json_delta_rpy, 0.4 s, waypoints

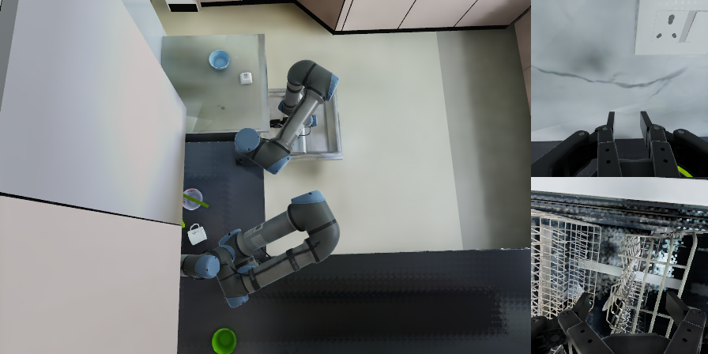R -89 -569 545, 98 0 -22, 21 16 96, 88. L 374 222 1161, 85 -2 -52, -2 -100 2, 32. Camera -76 141 2418, 0 -20 -98, -100 2 0

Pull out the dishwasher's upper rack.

{"right": {"position": {"x": 22.4, "y": 1.7, "z": 37.2}, "rotation": {"roll": 9.2, "pitch": -4.6, "yaw": -4.1}}, "left": {"grip": 0.37}}
